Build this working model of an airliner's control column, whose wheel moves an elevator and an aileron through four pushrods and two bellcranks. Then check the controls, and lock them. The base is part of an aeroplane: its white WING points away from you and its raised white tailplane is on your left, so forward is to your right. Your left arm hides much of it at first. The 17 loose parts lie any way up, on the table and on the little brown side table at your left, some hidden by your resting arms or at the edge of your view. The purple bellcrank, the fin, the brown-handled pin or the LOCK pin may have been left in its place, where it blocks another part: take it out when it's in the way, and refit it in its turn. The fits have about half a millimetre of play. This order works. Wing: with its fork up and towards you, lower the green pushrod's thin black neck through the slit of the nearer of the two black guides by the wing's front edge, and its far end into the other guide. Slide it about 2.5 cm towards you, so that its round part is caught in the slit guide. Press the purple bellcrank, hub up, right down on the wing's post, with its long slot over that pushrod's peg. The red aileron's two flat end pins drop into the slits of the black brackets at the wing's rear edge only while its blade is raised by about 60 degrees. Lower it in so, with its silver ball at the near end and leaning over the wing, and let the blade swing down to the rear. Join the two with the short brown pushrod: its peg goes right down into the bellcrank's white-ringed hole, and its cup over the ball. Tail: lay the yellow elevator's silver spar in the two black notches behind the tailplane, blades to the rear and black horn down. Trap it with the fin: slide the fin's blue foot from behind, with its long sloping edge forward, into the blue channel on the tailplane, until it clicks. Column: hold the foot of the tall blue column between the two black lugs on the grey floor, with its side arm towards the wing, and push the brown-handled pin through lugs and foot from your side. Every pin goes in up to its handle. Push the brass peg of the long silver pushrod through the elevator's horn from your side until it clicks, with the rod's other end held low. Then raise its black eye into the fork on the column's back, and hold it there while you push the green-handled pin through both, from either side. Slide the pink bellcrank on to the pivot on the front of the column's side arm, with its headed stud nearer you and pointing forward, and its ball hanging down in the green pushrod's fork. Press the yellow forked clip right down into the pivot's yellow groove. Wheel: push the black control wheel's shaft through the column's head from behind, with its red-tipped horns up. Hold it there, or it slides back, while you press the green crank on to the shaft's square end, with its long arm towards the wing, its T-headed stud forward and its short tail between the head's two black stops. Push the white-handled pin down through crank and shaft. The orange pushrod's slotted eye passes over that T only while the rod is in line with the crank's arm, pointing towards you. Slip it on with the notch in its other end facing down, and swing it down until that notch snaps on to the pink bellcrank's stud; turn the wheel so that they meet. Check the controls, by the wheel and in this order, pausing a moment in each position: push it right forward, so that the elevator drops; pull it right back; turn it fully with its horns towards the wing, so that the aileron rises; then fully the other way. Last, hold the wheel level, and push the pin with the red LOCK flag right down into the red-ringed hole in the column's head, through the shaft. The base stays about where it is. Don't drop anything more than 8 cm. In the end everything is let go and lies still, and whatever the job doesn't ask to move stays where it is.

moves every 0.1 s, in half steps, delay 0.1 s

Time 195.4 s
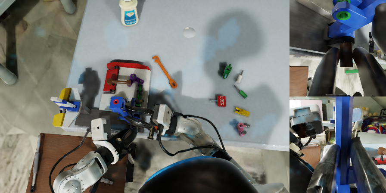C568 R487640293404490527528497596018e558641247 L496659288556550566567426498016e464639216

L500500500
hold
hold
hold
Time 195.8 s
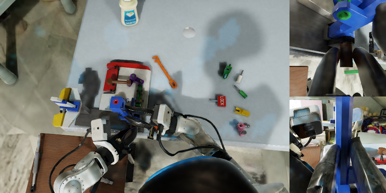C568 R487640293404490527528497596018e558641247 L496659288556549566567426498016e464639216

hold
L500500500499500502514
L500500500499500502508
L500500500499500502505
hold
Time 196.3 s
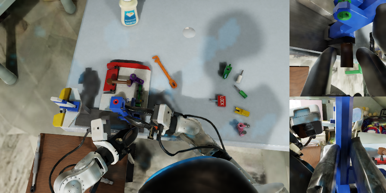C568 R487640293404490527528497596018e558641247 L495659288556550567568426498024e464639216

hold
hold
hold
L496496494
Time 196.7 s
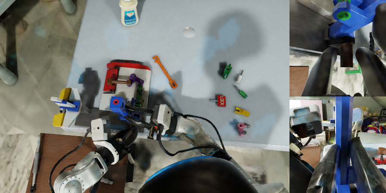C568 R487640293404490528528497596018e558641247 L495659288556550566568426498023e464639216

L491490490
L480486483
L478486478
L478488478
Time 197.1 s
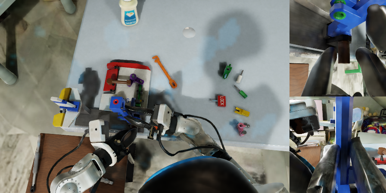C568 R487640293404490528528497596018e558641247 L494657286556549566568426497023e463638215

L486492487
L487496489
L487496489
L484496486
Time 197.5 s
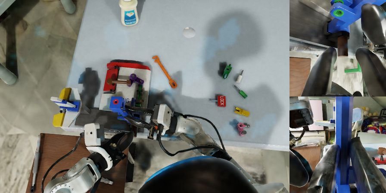C568 R487640293404490528528497596018e558641247 L492655284557549566567426497023e462637213

L484494486
L486494487
L487496489
L490500492
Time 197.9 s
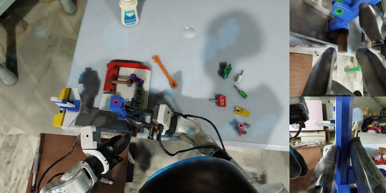C568 R487640293404490528528497596018e558641247 L491653282557549566567426497023e460636212

L491502495
L493504496
L493504496
L492504497
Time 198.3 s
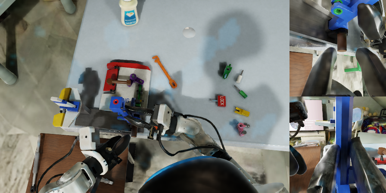C568 R487640293404490528528497596018e558641247 L490653282557549566567426497023e460636211

L492504497
L496504499
L496504499
hold
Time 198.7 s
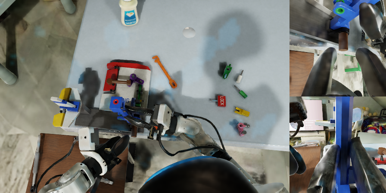C568 R487640293404490528528497596018e558641247 L490653281556549566568426497023e460636211

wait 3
R500500500500500500514
R500500500500500500508
R500500500500500500505
hold
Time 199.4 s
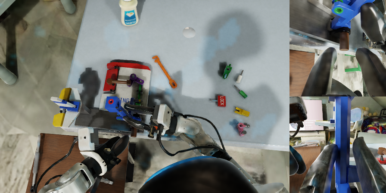C568 R487640293404490528528497596027e558641247 L489653281556550566568426498023e460636211

hold
hold
hold
R507500498
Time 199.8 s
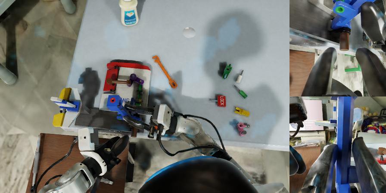C568 R487640293404490528528497596026e558641247 L489653281556550566568426498023e460636211

R516502495
R528500493
R530500493
R527498494
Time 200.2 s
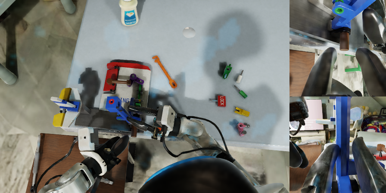C568 R490641293404491528528498596026e560641245 L489653281556550566568426498023e460636211

R518498496
R516498497
R516500497
R518500496
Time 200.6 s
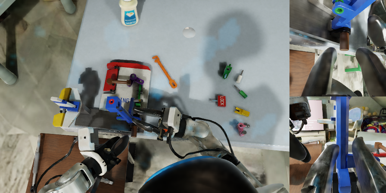C568 R494641292404490528528497596026e562641244 L489653281556550566568426498023e460636211

R520500496
R520500496
R516500497
R509498499
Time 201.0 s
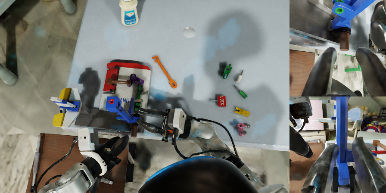C568 R497641291404490528528498596026e564640243 L489653281556550566568426498023e460636211

R504498499
hold
hold
R504502501
hold
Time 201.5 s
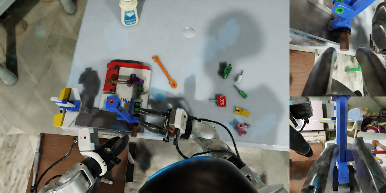C568 R497641291404490528528497596026e564640242 L489653281556550566568426498023e460636211

hold
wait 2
R498500499505498497500e503498505
R492496499519492487500e511494523
R482492498537484477500e520484547
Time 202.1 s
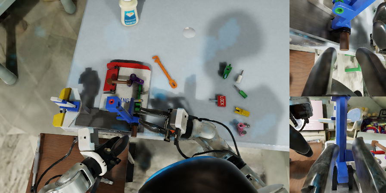C568 R497641291404490527527495596026e565640244 L489653281556550566568426498023e460636211

R477488494558476465500e530472567
R477486492575472460500e534458579
R485488495585470455500e536444586
R498494499589468454500e535430584
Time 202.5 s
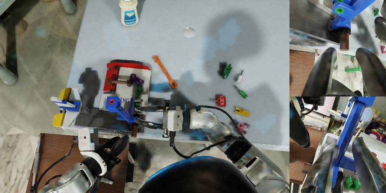C568 R494639290401505511508456590026e570634256 L489653281556550566568426498023e460636211

R513496506591468455500e534418575
R525498513586472459500e530412561
R534498518576476462500e528414543
R537496521563480469500e522424529
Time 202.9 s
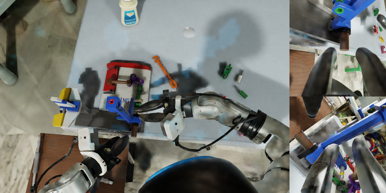C568 R497639291405531501475419552026e577619269 L489653281556550566568426498023e460636211

R533494522548486476500e516440516
R523494518532492486500e510460508
R511494512516496495500e505482504
R502492511508500501500
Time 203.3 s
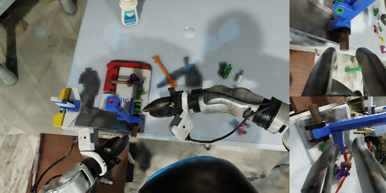C568 R503640293410544502458413528026e580609272 L489653281556550566568426498023e460636211

R500490513506502502500
R501490517508504503500
R501490517506504502500
R501490515506504500500
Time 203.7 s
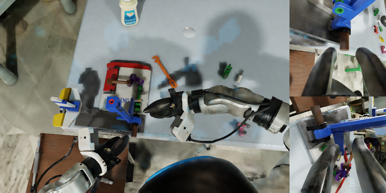C568 R503640292410544501458413526026e580609272 L489653281556550566568426498023e460636211

R501492515506504500500
R501494511
R499496504
R499496502
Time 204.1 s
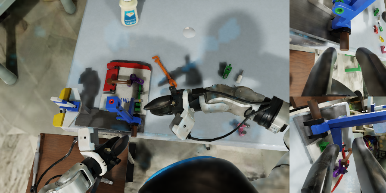C568 R503639294410544504458413525026e580609272 L489653281556550566568426498023e460636211

hold
hold
R500500500e499498502
R503506505506498496500e499496504
R509516510513496492500e498490506
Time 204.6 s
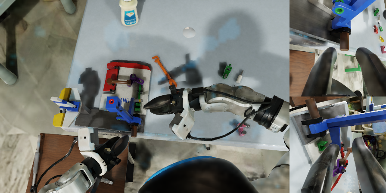C568 R503639294410543504459412524026e580608272 L489653281556550566568426498023e460636211

R517526518522494486500e497484508
R526534523530492481500e497478508
R533540528536490476500e497476508
R544544532539488471500e499472508
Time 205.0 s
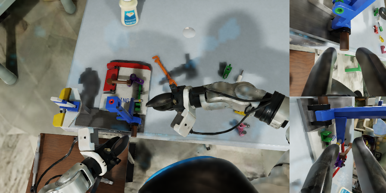C568 R505642298413549508451413508026e579605274 L489653281556550566568426498023e460636211

R556546536542484468500e500468506
R567546539544482464500e501464504
R580546539543478460500e501464503
R595544538542476457500e503462499
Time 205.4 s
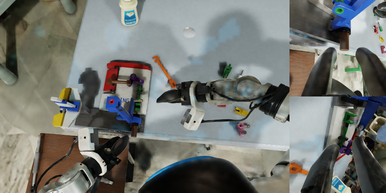C568 R514648304422561514438425479026e579599275 L489653281556550566568426498023e460636211

R608540536539476454500e506462496
R620538532533476452500e507464492
R629534524525476449500e508468490
R637530519520476448500e508470488
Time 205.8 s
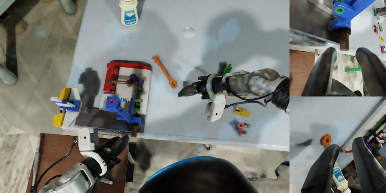C568 R532652312436574520427450453026e580592274 L489653281556550566568426498023e460636211

R644526511513480448500e509472486
R645522502507482449500e510476484
R644518494501486452500e510480482
R635514487498490455500e510484484
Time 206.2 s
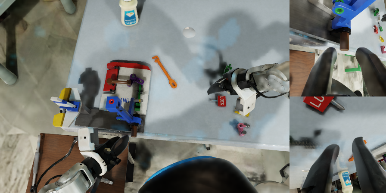C568 R554653315455587521425476439026e582586272 L489653281556550566568426498023e460636211

R627510481494494460500e510486484
R611510476491496465500e508490488
R597510476489498469500e506494489
R577508479491498476500e504496493
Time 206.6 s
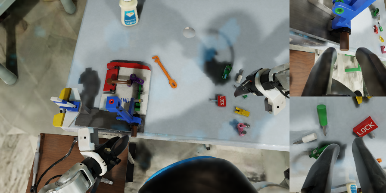C568 R572653312471594518425489435026e583584269 L489653281556550566568426498023e460636211

R555506487494500481500e503498497
R536506493498502489500e501500498
R525506496498502493500
R518504498500502494500
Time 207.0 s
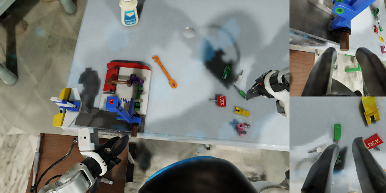C568 R579653310478596515425493434026e584583268 L489653281556550566568426498023e460636211

R515504501500502494500
R515504501498502493500
R515504499497502495500
R513504500
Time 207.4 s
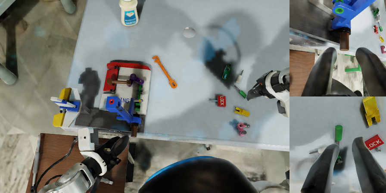C568 R580653310479597515425494434026e584583268 L489653281556550566568426498023e460636211

R507502498
R504502499
hold
hold
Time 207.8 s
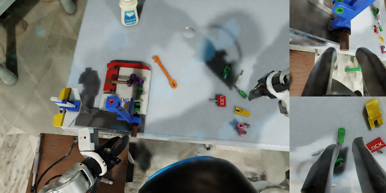C568 R581653310480597515424494435026e584583268 L489653281556550566568426498023e460636211

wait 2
L489498501504502508500
L478496501508504515500
L463490502515508530500
L454482504523510539500
L453472503528518549500
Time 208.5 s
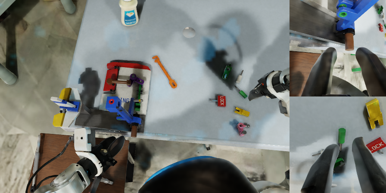C568 R581653310480597515424494435026e584583268 L485653281553552567575434492023e457634210

L453468503529522552500
L491480495523540552500
L530488491516554547500
L561516470499566546500
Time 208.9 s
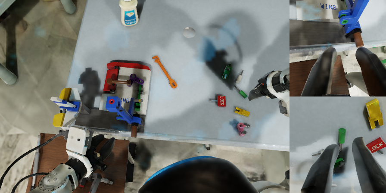C568 R581653310480597515424494435026e584583268 L480649280549558565587462468023e449627211

L567542451487570546500
L539560433475562549500
L512564426473552550500
L478552452485536545500e473448523
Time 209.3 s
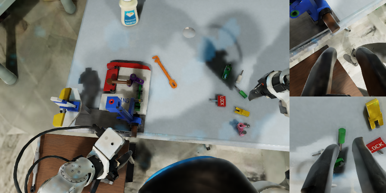C568 R581653310480597515424494435026e584583268 L490655271553576539574481436023e444621219

L460536482500526542500e473444512
L458500543529516527500
L472470588551512513500
L474446609564516509500
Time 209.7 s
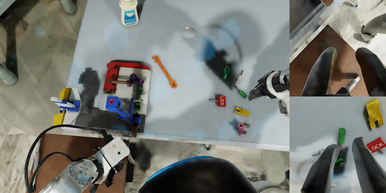C568 R581653310480597515424494435026e584583268 L484660270541585534565499424023e440612221

L474434607568522512500
L477432587564530517500
L483436570559534520500
L486446548551538525500
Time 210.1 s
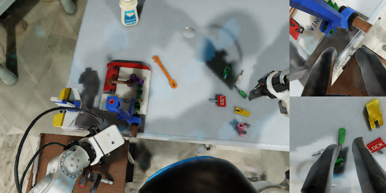C568 R581653310480597515424494435026e584583268 L481650286543571555553529420023e439609221

L490452537545540528500
L490462524540542532500
L490470516535542535500
L489484507529542539500
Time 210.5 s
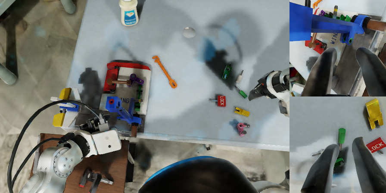C568 R581653310480597515424494435026e584583268 L480644291548564560527554420023e438605220

L489496502524542542500
L485512501519542544500
L483524501516542546500
L478534497511542548500
